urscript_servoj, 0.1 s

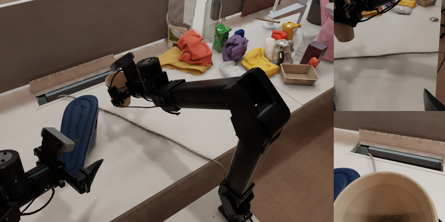R joints 10 89 55 14 -8 -3, 470 -195 180, 88 29 -37, 31 -95 0, 78. L joints -37 76 43 14 28 12, 266 -14 193, 34 -89 -30, -94 -35 1, 87. Camera -123 -1 702, 58 -36 -73, -54 -84 0
servoj([0.1717, 1.5558, 0.9585, 0.2502, -0.1368, -0.0530]) # right
rq_move(29) # right
servoj([-0.6543, 1.3329, 0.7432, 0.2445, 0.4851, 0.2099]) # left
rq_move(0) # left

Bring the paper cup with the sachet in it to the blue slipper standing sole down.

servoj([0.2419, 1.3316, 0.8460, 0.1089, -0.3375, -0.1428]) # right
rq_move(74) # right
